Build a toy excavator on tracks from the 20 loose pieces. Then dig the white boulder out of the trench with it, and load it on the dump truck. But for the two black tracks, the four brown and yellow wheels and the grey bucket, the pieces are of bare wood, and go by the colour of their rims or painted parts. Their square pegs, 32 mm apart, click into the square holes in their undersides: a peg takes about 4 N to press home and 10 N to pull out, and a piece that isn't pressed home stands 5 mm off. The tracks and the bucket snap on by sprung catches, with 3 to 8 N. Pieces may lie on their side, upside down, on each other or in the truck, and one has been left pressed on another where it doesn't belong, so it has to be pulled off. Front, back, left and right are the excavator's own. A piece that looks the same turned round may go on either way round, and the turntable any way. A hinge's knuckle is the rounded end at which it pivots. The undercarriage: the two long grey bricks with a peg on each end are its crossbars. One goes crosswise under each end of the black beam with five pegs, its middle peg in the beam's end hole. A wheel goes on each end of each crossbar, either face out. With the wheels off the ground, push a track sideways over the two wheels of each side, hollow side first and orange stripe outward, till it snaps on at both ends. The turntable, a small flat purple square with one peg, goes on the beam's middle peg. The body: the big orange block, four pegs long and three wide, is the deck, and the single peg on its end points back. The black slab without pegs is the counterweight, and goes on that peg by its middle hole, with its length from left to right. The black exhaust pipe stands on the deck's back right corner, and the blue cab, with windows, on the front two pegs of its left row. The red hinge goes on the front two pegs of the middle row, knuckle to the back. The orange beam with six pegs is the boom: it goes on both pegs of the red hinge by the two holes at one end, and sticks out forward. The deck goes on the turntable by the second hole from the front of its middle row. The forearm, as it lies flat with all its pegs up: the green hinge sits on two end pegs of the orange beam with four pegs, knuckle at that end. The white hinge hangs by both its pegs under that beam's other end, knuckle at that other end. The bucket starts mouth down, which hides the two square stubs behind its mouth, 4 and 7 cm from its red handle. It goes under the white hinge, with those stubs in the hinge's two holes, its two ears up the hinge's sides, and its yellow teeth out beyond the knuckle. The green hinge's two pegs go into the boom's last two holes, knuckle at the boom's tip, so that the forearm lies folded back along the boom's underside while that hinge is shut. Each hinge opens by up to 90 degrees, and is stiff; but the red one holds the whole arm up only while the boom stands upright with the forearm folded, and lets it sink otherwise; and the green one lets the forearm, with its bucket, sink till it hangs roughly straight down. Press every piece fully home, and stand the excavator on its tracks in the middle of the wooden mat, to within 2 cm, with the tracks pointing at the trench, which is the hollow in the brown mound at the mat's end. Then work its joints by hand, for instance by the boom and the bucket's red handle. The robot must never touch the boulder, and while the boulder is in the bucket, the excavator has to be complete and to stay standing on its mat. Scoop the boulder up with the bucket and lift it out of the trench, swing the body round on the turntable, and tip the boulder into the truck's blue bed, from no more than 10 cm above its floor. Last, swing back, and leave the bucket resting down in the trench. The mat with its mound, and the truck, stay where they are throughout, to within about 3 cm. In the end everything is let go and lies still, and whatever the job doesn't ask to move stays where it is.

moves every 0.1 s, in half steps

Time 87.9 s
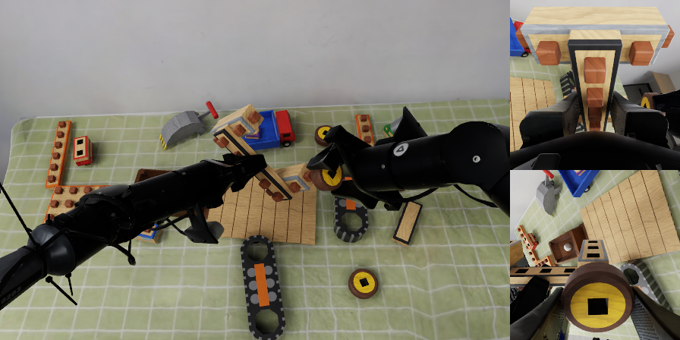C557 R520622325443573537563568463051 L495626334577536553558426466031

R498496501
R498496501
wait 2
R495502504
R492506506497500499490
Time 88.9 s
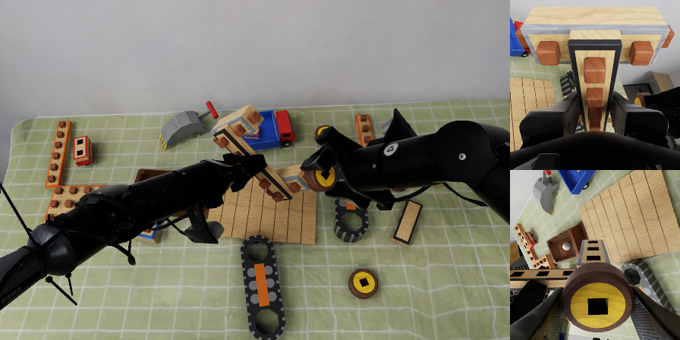C557 R518624326443574535564567462051 L495626334577536553558426466031

R492502506
R495498504
R496496502
R496496502
R498496501
R498496501
R498496501
R498496501
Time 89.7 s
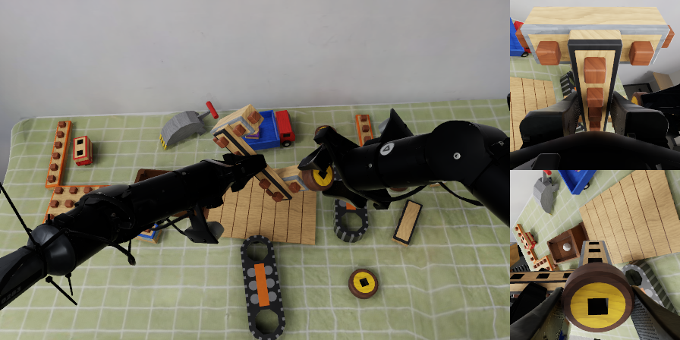C557 R517625326442574535563567462051 L495626334577536553558426466031

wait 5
R499502498498500501490
R497504499
R497506499
R496506502
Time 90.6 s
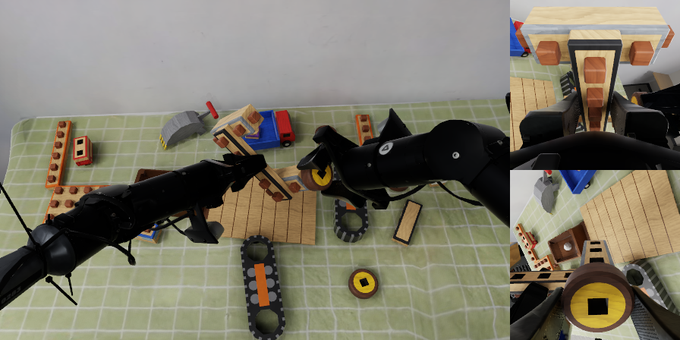C557 R516625326442574535563567461051 L495626334577536553558426466031

R495508503
R495508503
R495508503
R496506502
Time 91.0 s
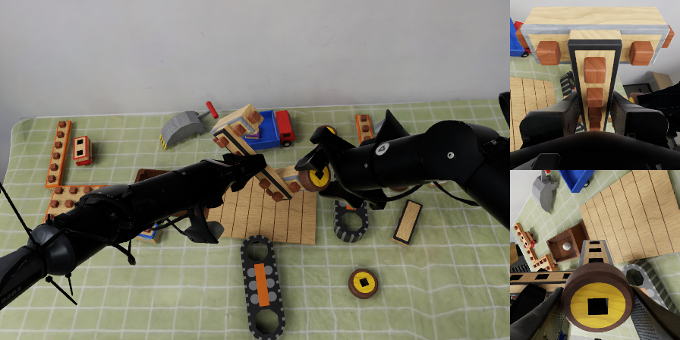C557 R516626327442574534563567461051 L495626334577536554558426466031

R499504503
hold
hold
R498504501 L503496496501502497490
R496506502 L507492492
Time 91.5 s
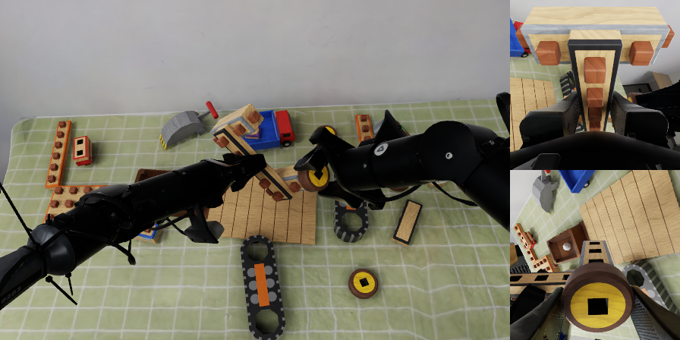C557 R515626327442574534563567461051 L495626334577535554558426466031

R496508502 L515480489503506492490
R496510502499500498490 L519470484503508488490
R496510502 L521468484503510488490
R496512502 L526462479504510485490
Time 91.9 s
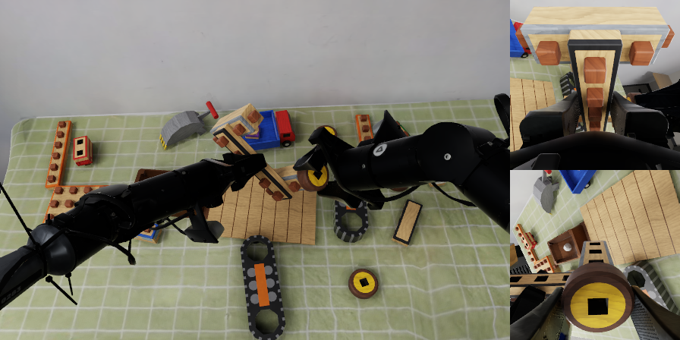C557 R515627327442574535563568461051 L495626334577535554558426466031

R496514502 L527458478506512484490
R496514502 L530454475505514482490
R496516500495500498490 L534450473505514482490
R496518500 L533448471504514480490
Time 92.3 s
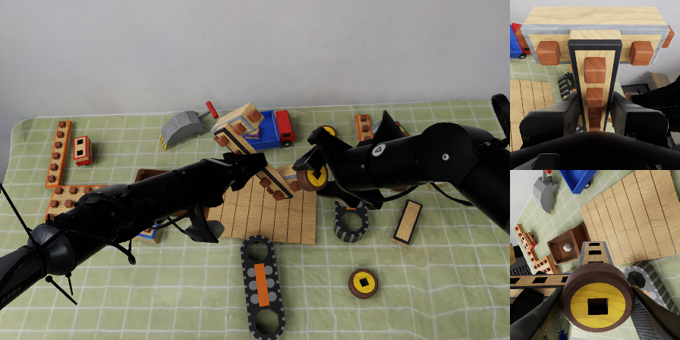C557 R515627327442574535563568462051 L495625334577534554557426465031

R496518500 L535444471506516480490
R496518500 L538440469506516480490
R496518500 L537442470506516480490
R496518500 L537442470505516478490
R496518500 L537442470505516478490
R496518500 L537442470505516478490
R497518499 L537442470505516478490
R497518499 L537442470505516478490
R496518500 L537442470505516478490
R496518500 L537444470504516480490
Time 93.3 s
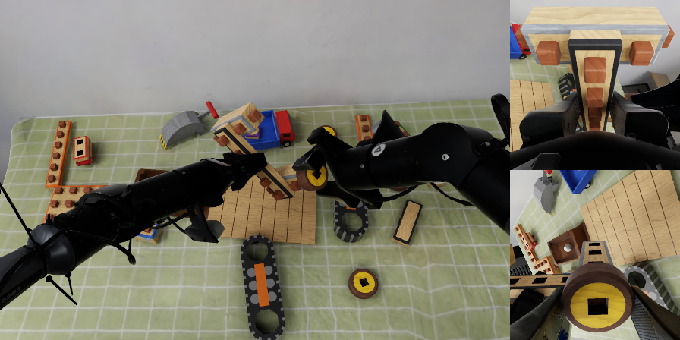C557 R515627327442574535563568462051 L495625334577534554557426464031

R497518499 L537444470504516480490
R497518499 L537444470503516479490
R497514499 L527460477501512484490
R497512499 L520472482501508488490
R497510499497500499490 L517480483500506491490
R497510499 L512486488499506494490
R497508499 L510490489499504494490
R497508499 L507494492498504496490
R497506499 L506498493
R501502497 L502502495497500499490
R505498496 L499504498
R508492494 L496508500497498504490
R508492494 L496508500
R506494493 L497508499
R504494494 L496508500
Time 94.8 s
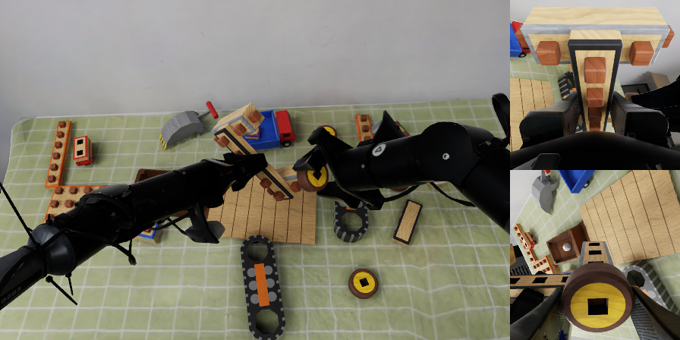C557 R515627327442574534563567461051 L495625334577535553557426466031

R502492495 L496506502
R502492495 L496506502
R502492495 L496506502
R502494495 L495506503
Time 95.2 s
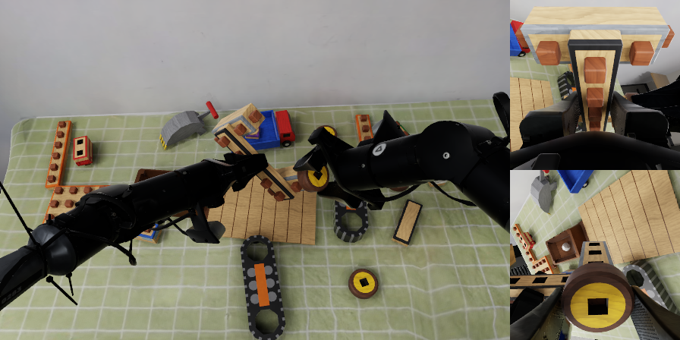C557 R515627327443574534563567461051 L495625334577535553557425466031

R503494496 L495506503
R501494497 L495506503
R501496497 L495506503
R499496498 L493506503
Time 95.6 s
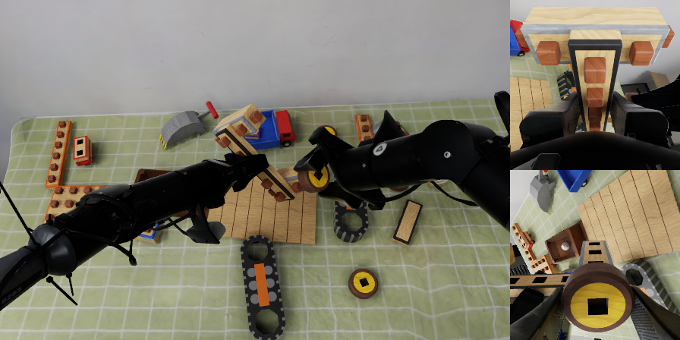C557 R515627326443575534563567460051 L496625333577535553557425465031

L493506503
L493506503
L495506503
L495506503
L495506503
L495506503
L495506503
L496506502
L498504501
L498504501
L498504501
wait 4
R501500502503500501516
R501500502503500501516
R500500500503500501510
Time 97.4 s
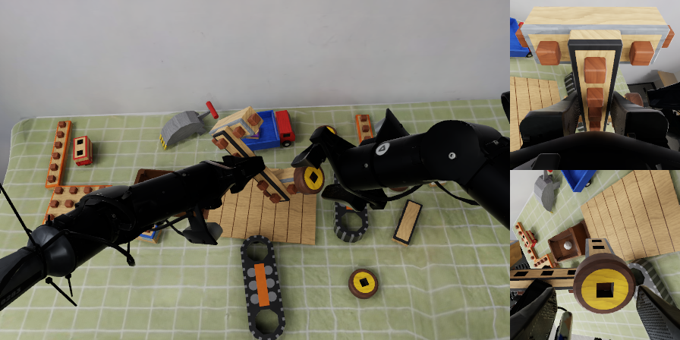C557 R515625326442574535563568462065 L494627334575538554561428465031

R499508503 L507490497499502494490
R501510502 L510486498500502491490
R500510500 L510486498498502492490
R510498493495500498500 L507488497499502494490
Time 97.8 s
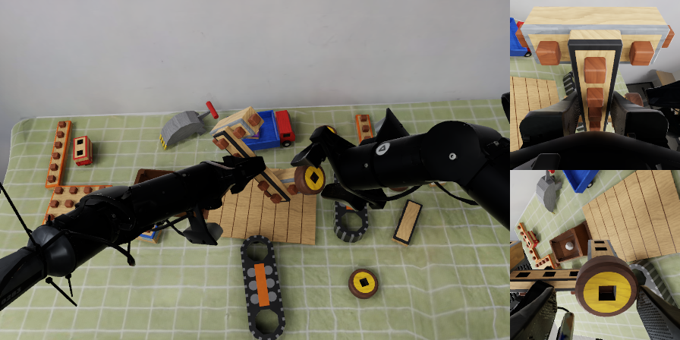C557 R515625326442573535563568462065 L494627334576537554560428465031

R522482485495500498500 L506492499
R534494473491496491500 L486492504503498496490
R543508464492492482500 L468492508504496498490
R540542462491486471500 L446496507508494498490
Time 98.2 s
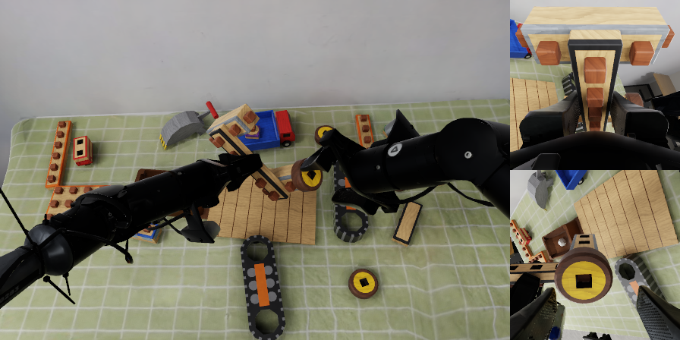C557 R519625323444577532566564461065 L492626335576535555558426466031

R536568463489484467500 L432498505509492500490
R529574467490484469500 L437498498512494501490
R527578463489482467513 L462494498509496500490
R526584461488478466513 L484494494507500501490
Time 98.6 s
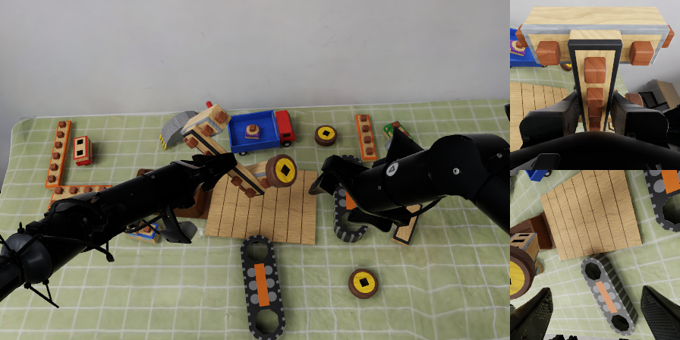C557 R524634318454585525578552465074 L483627336574533559560427466031

R526578466488480470506 L496494495
R530580464487480468500 L497494495
R532582461488478466500 L499496494
R529568467491480471500 L497496495
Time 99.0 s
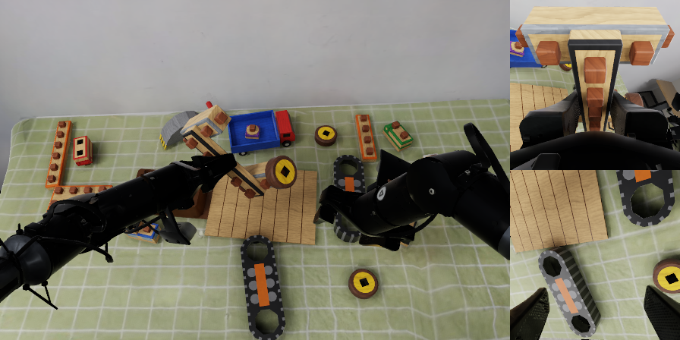C557 R528646312466593516589537473077 L483626335574532559560428464031

R533568467490478469500 L498496496
R539570464489476467500
R533558471492480473500
R535554471493480475500
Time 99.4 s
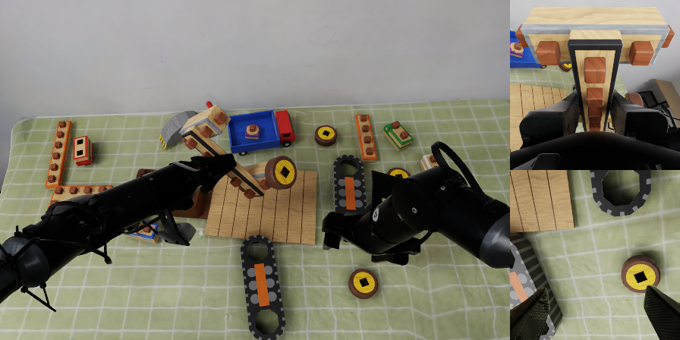C557 R533655307478597509596523482077 L483626335574532559560428464031

R533550471493478475500
R531550472493478475500
R526538479495484480500
R523530483495488485500
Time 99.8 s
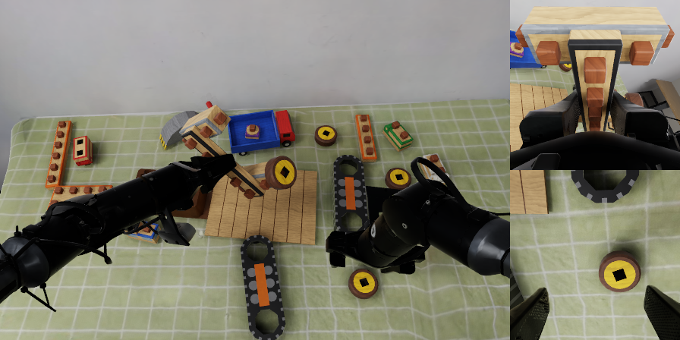C557 R536661303488599504599513491077 L483626335574532559560428464031

R522528485495488485500
R522526485495488485500
R522524485496488486500
R520522486496490486500
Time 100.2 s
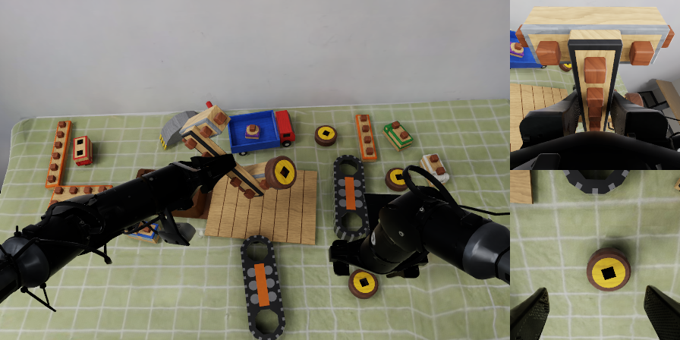C557 R539663301493600503600507497077 L483626335574532559560428464031

R518522487497490488500
R516522488497492488500
R517520490495492489500
R514516491496494491500
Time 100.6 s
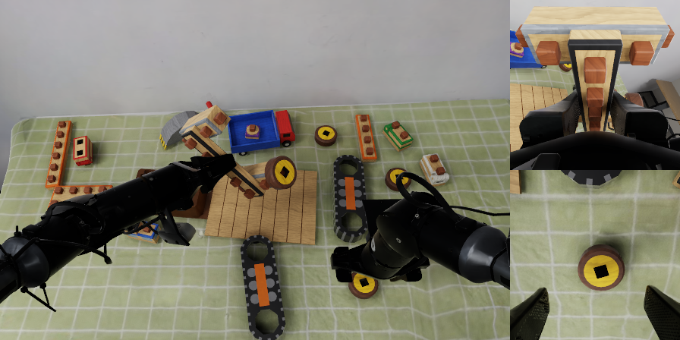C557 R540665300496600502600504500077 L483626335574532559560428464031

R513512494497496493500
R511510495497498493500
R509508496497498495500
R509508496497498495500
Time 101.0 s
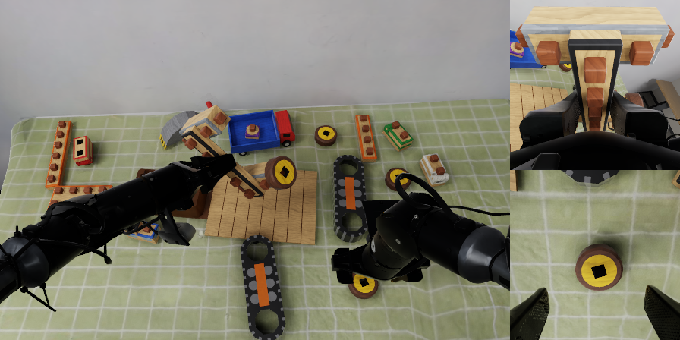C557 R541666300497600501600503501077 L483626335574532559560428464031

R509508496497498495500
R507506497
R505504497
R503502496
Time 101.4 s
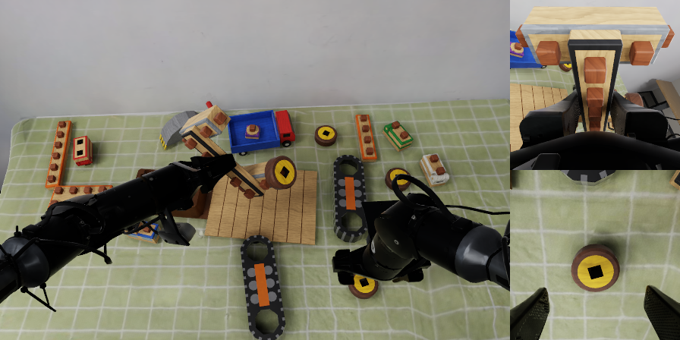C557 R541667299499600501600501502077 L483626335574532559560428464031

hold
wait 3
R500512500
R498526501
R498540501
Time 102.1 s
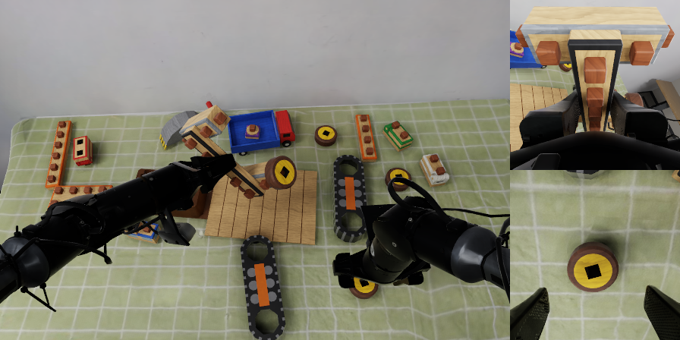C557 R542668298500600499600500503077 L483626335574532559560428464031

R497542504
R496538506
R496524506
R496520506
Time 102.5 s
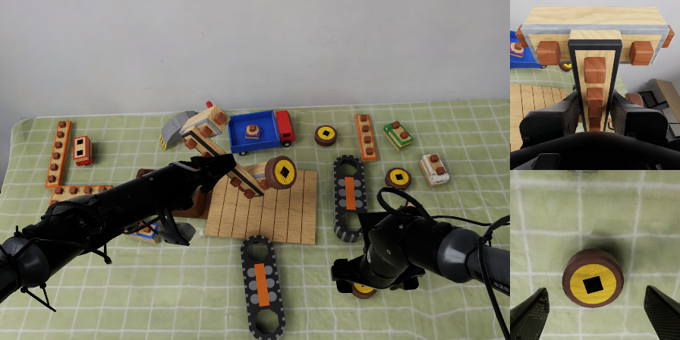C557 R542675298500600499600500503077 L483626335574532559560428464031

R496518506
R498520505
R498518505
R498512505
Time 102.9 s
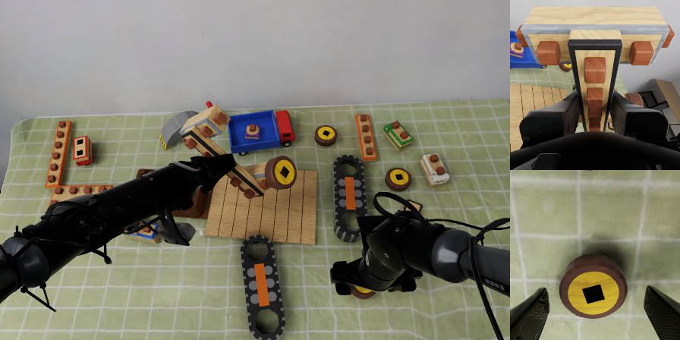C557 R542678298500600499600500503077 L483626335574532559560428464031

R496512506
R496514506
R498514505
R498508505
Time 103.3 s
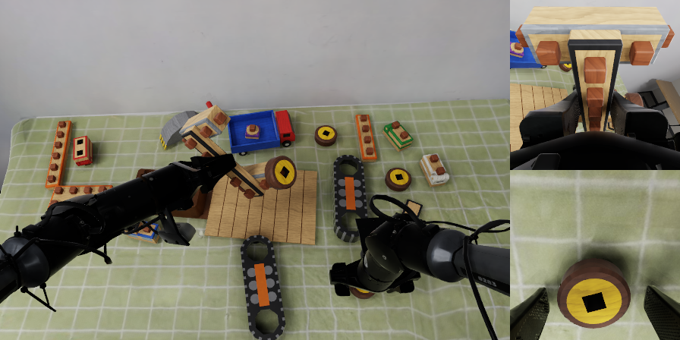C557 R542680298500600499600500503077 L483626335574532559560428464031

R497504504
R497500504
R498500505
R498500505
R497500504
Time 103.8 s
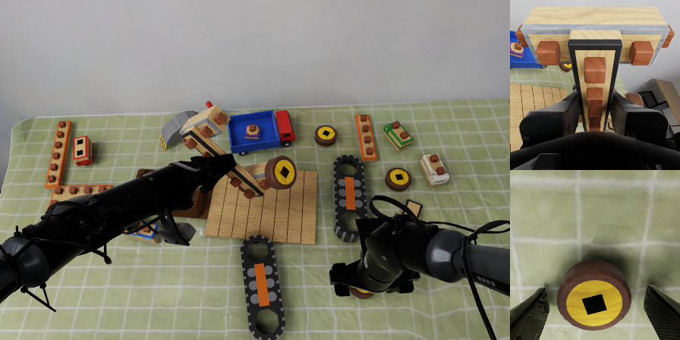C557 R542681298500600500600500503077 L483626335574532559560428464031

R497500504
hold
hold
hold
hold
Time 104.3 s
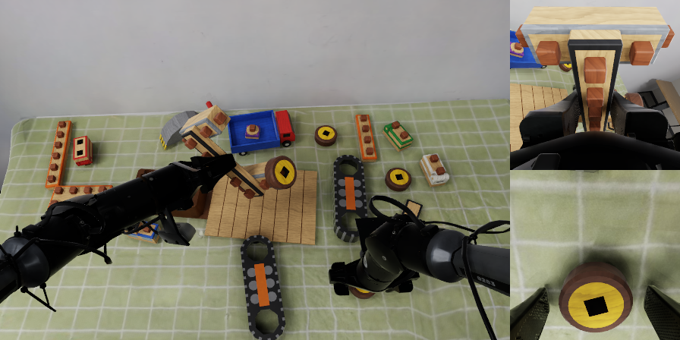C557 R541681299499600500600501503077 L483626335574532559560428464031

R500500500500500500461 L514500491498504501490
R500500500500500500461 L526500481500510500490
R500480500500500500476 L547502465497516499490
R502462499500500500488 L563502451498522501490
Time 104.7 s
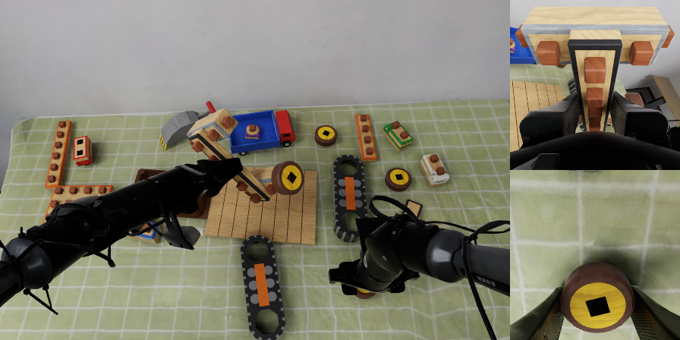C557 R542680299499600500600501502051 L487626332577532555557428461031

R498434501507500506488 L566502447498524501490
R495412504516500510488 L559502451500522500490
R494428505516500510490 L538502467500514500490
R495426504520500515490 L529502473501512502490
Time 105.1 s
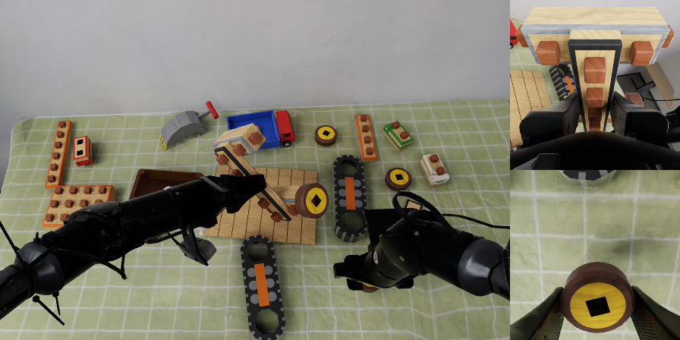C557 R541670300495600508600505502051 L495626325583532547553427456031

R495418503526500519490 L525502477500510500490
R497428499523500516490 L520502482498508501490
R497428495525498517490 L514502487
R498422492526498519490 L509502491
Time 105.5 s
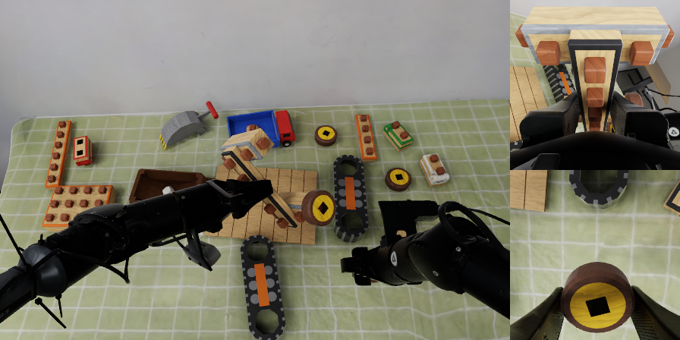C557 R541658300485596523599514504051 L498626323584532544551427455031

R497432493523498516490 L506502495
R491428500522494514490 L505502496
R485424505522492514490 L505502496
R481414511526490514490 L505502496
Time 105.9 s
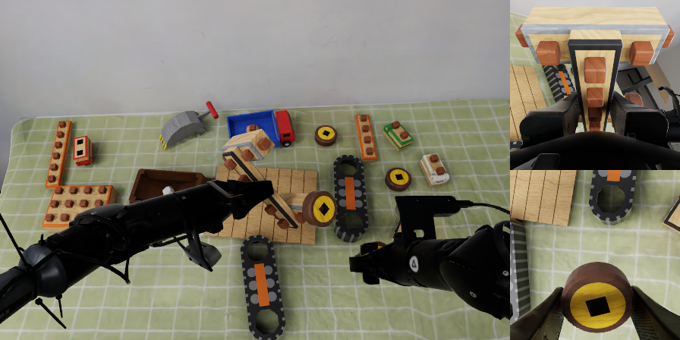C557 R540647301477591535597521509051 L498626322584532544551427455031

R476404515527488516490 L504502498
R475402516526488514490 L502500499
R473400517526486512490
R478424510518490509490
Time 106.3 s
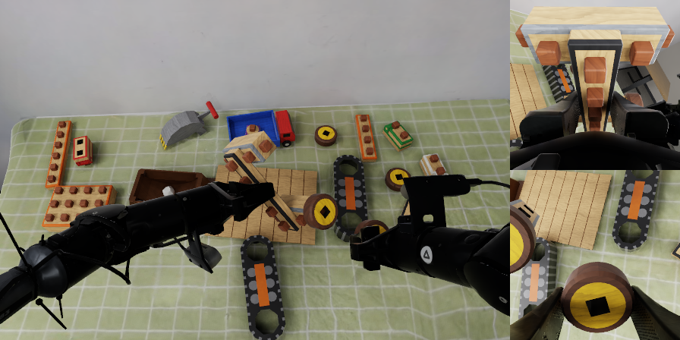C557 R536634305469584545595526517051 L498626322584532543551427454031

R477424508518488509490
R477418508518488509490
R474404510520486510490
R478422506518490509490
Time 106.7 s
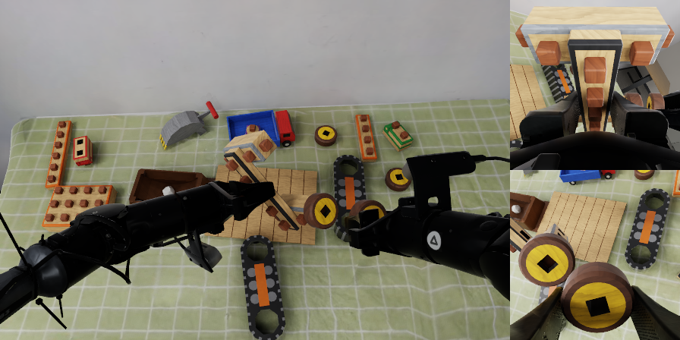C557 R532623307464578551593527525051 L498626322584532543551427454031

R478422504518488509490
R478416504518488509490
R475402507521486508490
R479422503517488508490
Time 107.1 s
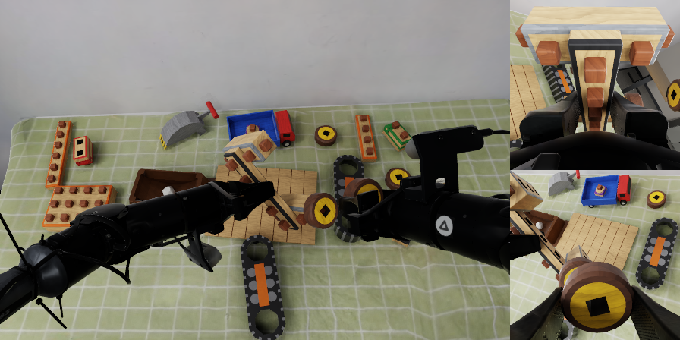C557 R529611309458571556590528533051 L498626322584532543551427454031

R478424501516488506490
R477420502516486506490
R473408504519486507490
R478430501513488505490
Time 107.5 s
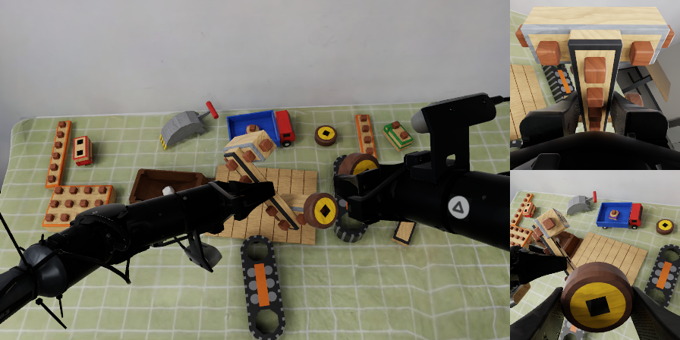C557 R525599311452564560587527541051 L498626322584532543551427454031

R479432499513488505490
R477426498515486504490
R473410499518484505490
R479430497515488504490
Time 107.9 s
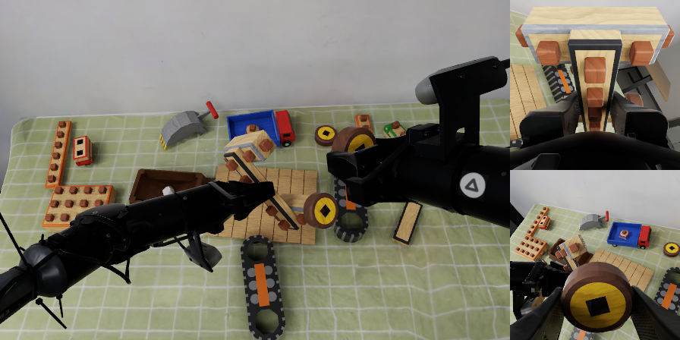C557 R522587312447558562584525548051 L498626322584532543551427454031

R478430495514486502490
R476426496516486501490
R474412497521484501490
R480432494514486502490
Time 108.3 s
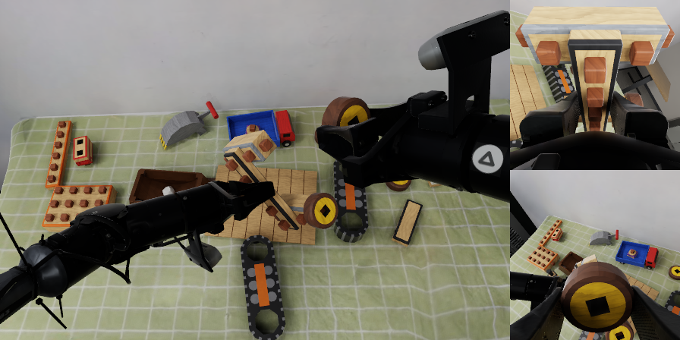C557 R519578312443553563581522555051 L498626322584532543551427454031

R463450506511482495490
R444464517510478489490
R452474516508482489490
R465512514497488488490
